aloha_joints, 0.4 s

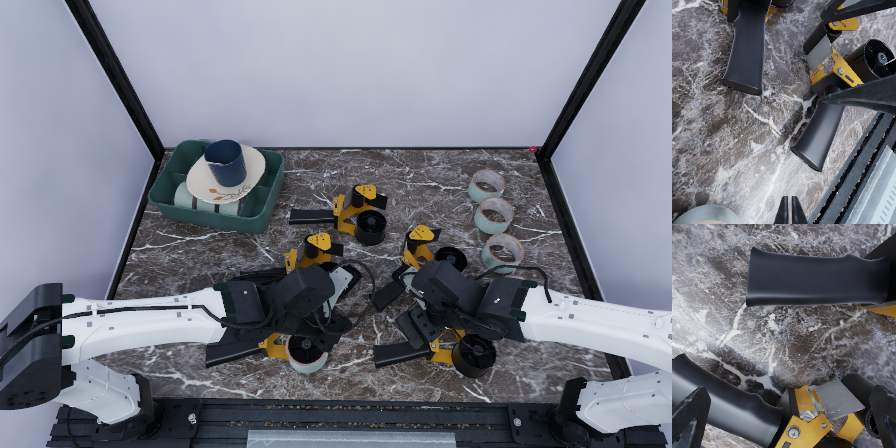R joints 61 80 49 -31 9 15, 192 -127 102, 37 33 -87, 66 -75 -1, 94. L joints -70 89 59 -20 3 -30, 148 13 137, 19 -62 -76, -66 -65 37, 2. Camera -121 12 860, 57 3 -82, 2 -100 -2
[-1.217, 1.555, 1.031, -0.351, 0.055, -0.522, 0.03, 1.070, 1.397, 0.862, -0.542, 0.150, 0.269, 0.99]

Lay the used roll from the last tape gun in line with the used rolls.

[-1.078, 1.296, 0.817, -0.358, 0.177, -0.414, 0.03, 1.202, 1.590, 1.063, -0.512, 0.116, 0.220, 1.00]
